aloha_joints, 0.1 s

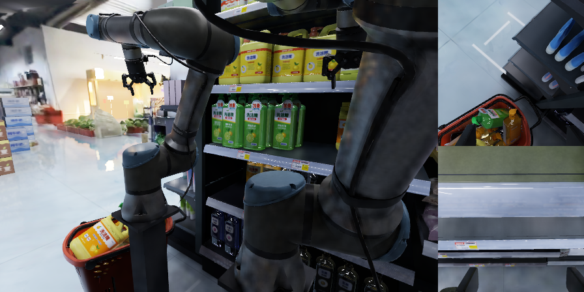R joints -74 -55 -111 -78 83 14, 380 -295 570, 48 -1 -88, -1 -100 1, 88. L joints -4 -63 -106 -85 72 41, 247 566 556, 36 24 -90, 65 -76 6, 88. Camera -396 -396 538, 77 60 -21, 61 -79 0
[-0.074, -1.094, -1.855, -1.489, 1.253, 0.715, 1.00, -1.286, -0.961, -1.936, -1.355, 1.446, 0.252, 1.00]

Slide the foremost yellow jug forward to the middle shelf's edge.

[0.189, -1.155, -1.824, -1.483, 1.264, 0.709, 1.00, -1.286, -0.961, -1.936, -1.355, 1.446, 0.252, 1.00]
